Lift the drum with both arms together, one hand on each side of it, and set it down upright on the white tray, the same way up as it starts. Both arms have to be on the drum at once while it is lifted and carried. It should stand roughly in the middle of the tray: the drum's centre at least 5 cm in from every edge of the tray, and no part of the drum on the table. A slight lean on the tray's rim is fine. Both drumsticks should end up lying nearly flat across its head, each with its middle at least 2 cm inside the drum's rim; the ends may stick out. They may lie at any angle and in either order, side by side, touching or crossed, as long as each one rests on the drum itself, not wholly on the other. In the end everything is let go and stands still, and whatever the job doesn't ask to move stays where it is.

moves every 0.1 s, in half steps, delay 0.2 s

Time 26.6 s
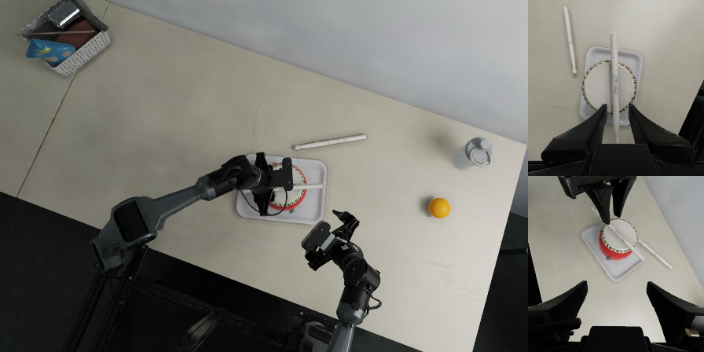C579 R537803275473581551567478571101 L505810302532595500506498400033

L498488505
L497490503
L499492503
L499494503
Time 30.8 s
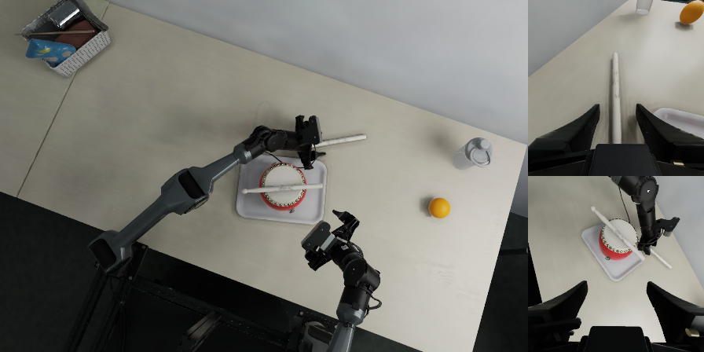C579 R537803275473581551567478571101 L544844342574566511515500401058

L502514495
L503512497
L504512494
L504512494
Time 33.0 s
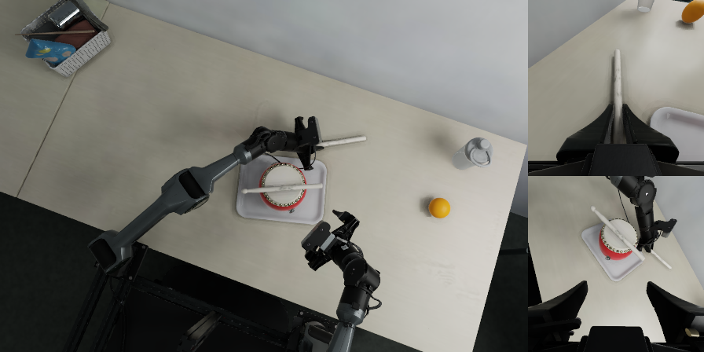C579 R537803275473581551567478571101 L543845342573567511517498401014

L492368490
L488372486
L486378482
L490412487
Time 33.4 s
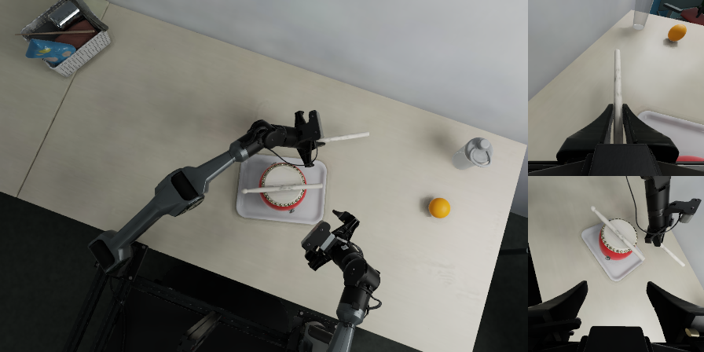C579 R537803275473581551567478571101 L542827340573567511517498401014

L497448493
L501472497
L502480499
L503480501
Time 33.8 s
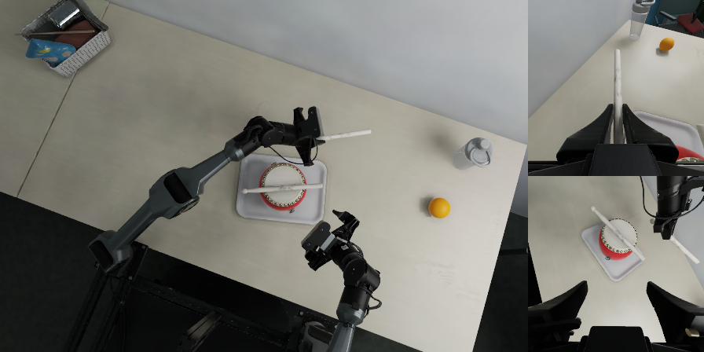C579 R537803275473581551567478571101 L541816339573567511517498401014

L503480501
L503480501
L503482501
L503486501
L501492502
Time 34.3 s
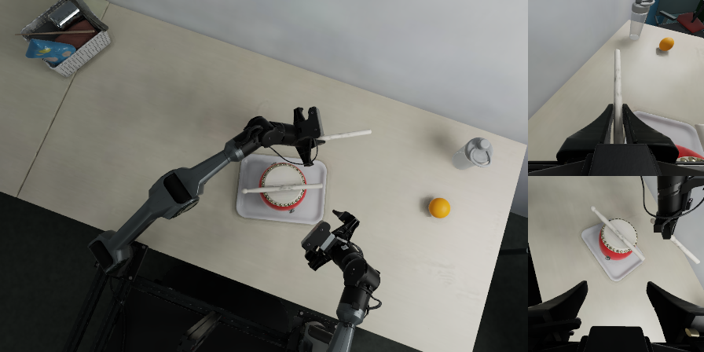C579 R537803275473581551567478571101 L541815338573567511516499401014

L501494502
L501496502
hold
hold
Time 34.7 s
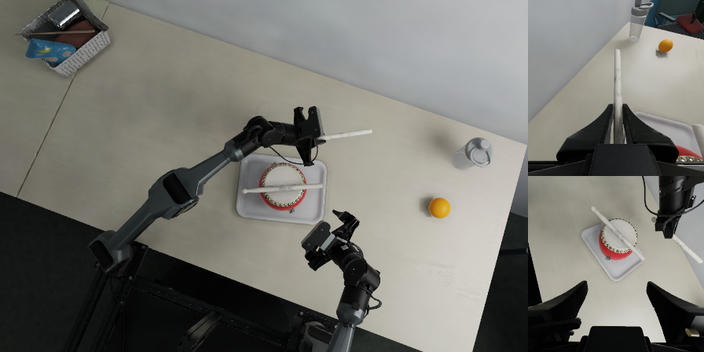C579 R537803275473581551567478571101 L541814338574566512516499401014

hold
hold
L491498495500502500500
L480496487
L464492476500504500500
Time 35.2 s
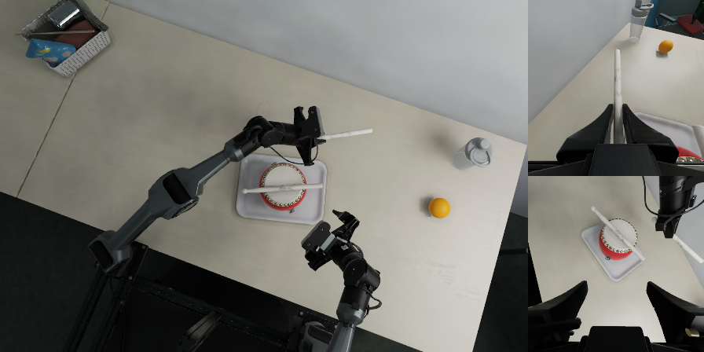C579 R537803275473581551567478571101 L541814338574566512517499401014

L453488469499506498500
L444486462499506498500
L437486456499508498500
L429492458497506499500
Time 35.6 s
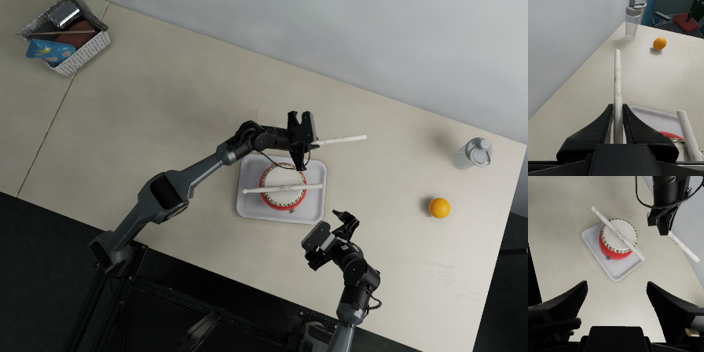C579 R537803275473581551567478571101 L535812333574566510513500401014

L425496459497506499500
L443500471
L442504469500504500500
L436506465500506500500
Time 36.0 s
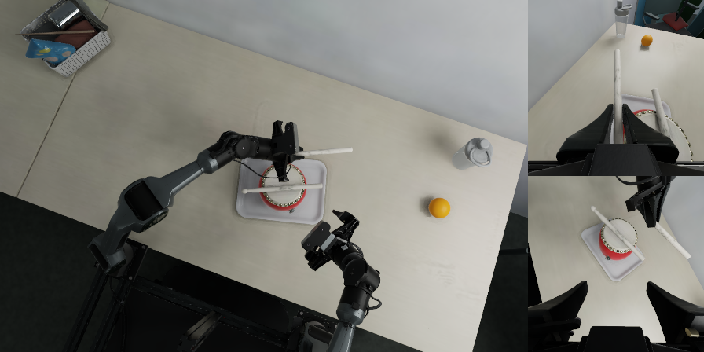C579 R537803275473581551567478571101 L524809325575566506509499400014

L436508463
L435510462497504499500
L432512460497504499500
L435514462
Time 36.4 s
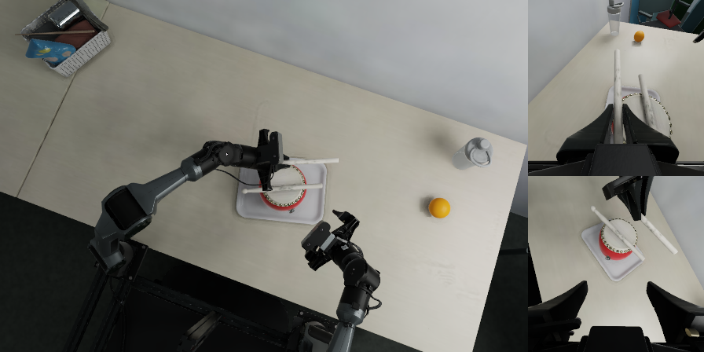C579 R537803275473581551567478571101 L514809319575566504506500400014

L450528473
L465540482
L479544491
L490542497
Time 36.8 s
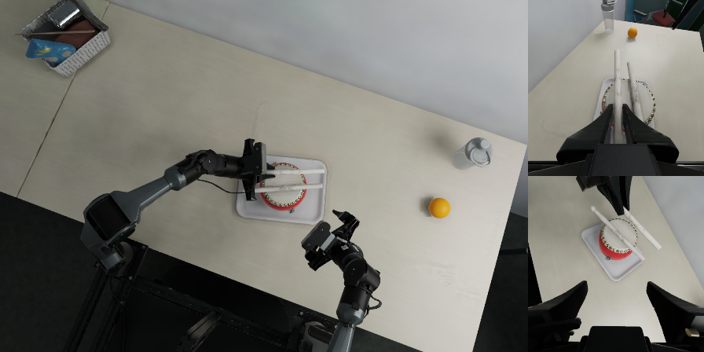C579 R537803275473581551567478571101 L505811312576565503504500400014

L494534500
L496536501
L496536500494500502500
L495534498494502502500
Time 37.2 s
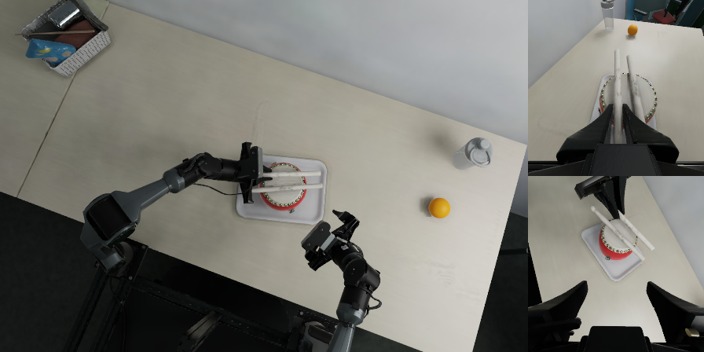C579 R537803275473581551567478571101 L504815312577564504504502400014

L495526498494500502514
L495522498494500502510
L495518498493500503505
L495520498493500503500
